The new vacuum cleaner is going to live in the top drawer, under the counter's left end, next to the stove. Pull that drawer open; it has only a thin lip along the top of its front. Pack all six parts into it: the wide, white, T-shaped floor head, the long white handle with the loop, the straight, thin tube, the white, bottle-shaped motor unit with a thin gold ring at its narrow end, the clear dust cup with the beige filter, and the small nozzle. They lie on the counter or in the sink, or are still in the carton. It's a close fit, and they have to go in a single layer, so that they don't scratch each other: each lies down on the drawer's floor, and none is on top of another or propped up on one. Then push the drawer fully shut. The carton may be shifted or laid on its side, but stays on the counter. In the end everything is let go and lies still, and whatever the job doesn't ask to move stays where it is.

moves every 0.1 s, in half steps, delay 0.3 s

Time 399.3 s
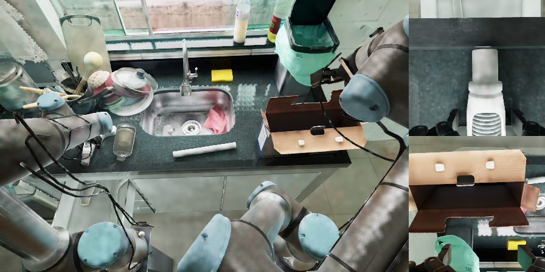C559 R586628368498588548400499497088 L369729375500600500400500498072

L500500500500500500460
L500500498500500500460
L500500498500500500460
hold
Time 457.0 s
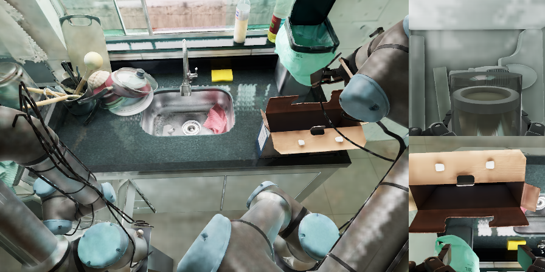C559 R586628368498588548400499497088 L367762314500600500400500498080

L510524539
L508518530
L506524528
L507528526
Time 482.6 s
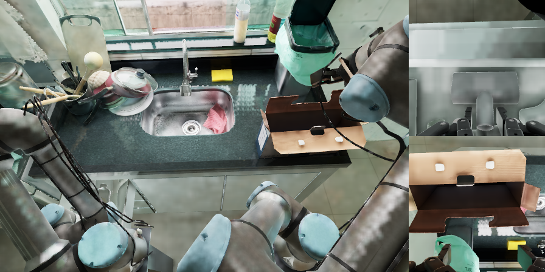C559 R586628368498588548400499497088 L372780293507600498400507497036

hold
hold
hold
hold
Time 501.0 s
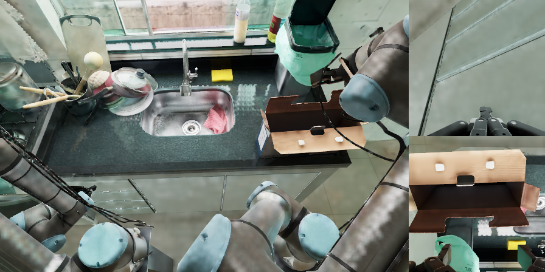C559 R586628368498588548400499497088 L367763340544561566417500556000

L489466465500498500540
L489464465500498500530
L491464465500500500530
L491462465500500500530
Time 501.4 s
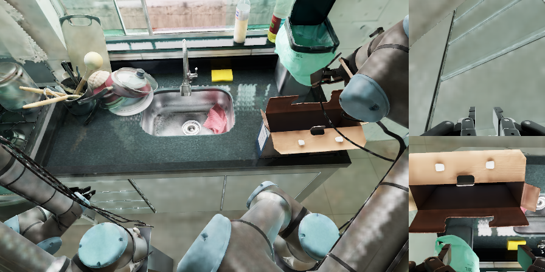C559 R586628368498588548400499497088 L366760337544561565417500556027

L491462465500500500540
L491462467500500500532
L489462467500500502530
L489462467500500502530
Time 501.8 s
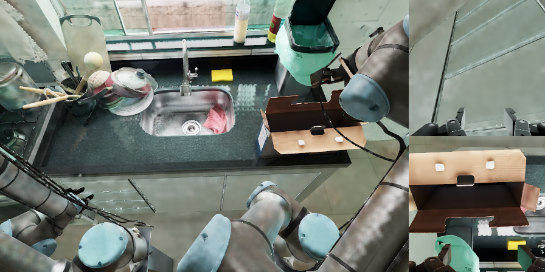C559 R586628368498588548400499497088 L365755332544561566417500555056

L491472474500500502517
L494480480
L498488489
L499494494
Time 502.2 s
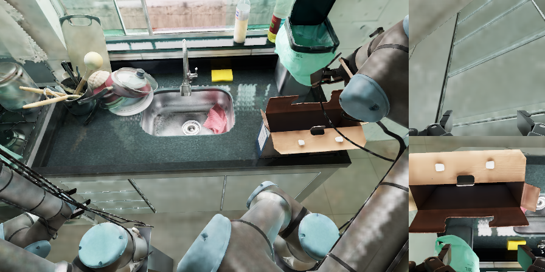C559 R586628368498588548400499497088 L363751329544561566417500555086

L500496498
hold
hold
hold
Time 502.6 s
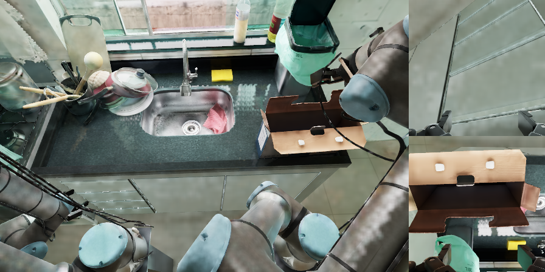C559 R586628368498588548400499497088 L363749327544562566417500555087

hold
hold
hold
hold
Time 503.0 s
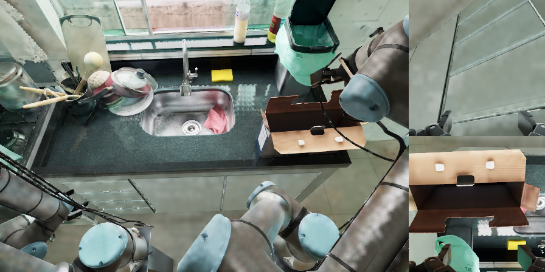C559 R586628368498588548400499497088 L363749327544562566417500555087

hold
hold
hold
hold
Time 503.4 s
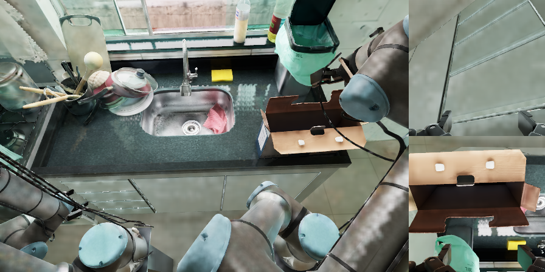C559 R586628368498588548400499497088 L363749327543562566417500555087

hold
hold
hold
hold
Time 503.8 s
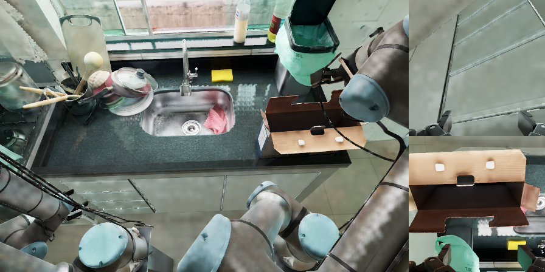C559 R586628368498588548400499497088 L363749327543562566417500555087

hold
hold
hold
hold
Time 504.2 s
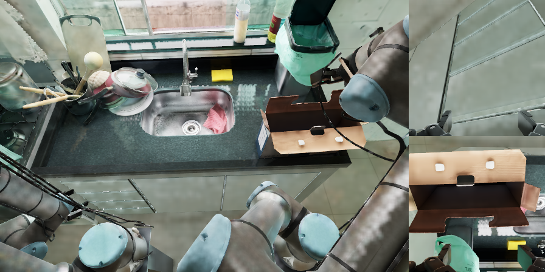C559 R586628368498588548400499497088 L363749327543562566417500555087

done
